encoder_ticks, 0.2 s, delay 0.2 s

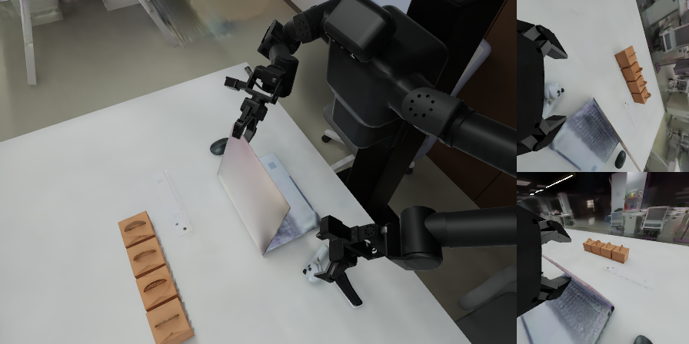R joints 5 -52 32 -156 -116 -33 -59, 347 -106 269, 68 42 -59, -52 -29 -81, 71. L joints -48 106 -78 -138 73 19 3, 323 303 180, 53 -38 -76, -58 -82 0, 105. Camera 634 575 1100, -27 -53 -81, -89 45 0
2102,1460,2417,273,731,1678,1376,71,1505,3258,1158,480,2883,2260,2081,105

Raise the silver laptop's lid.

1916,1557,2377,458,623,1785,1346,70,1505,3258,1158,480,2883,2260,2081,107
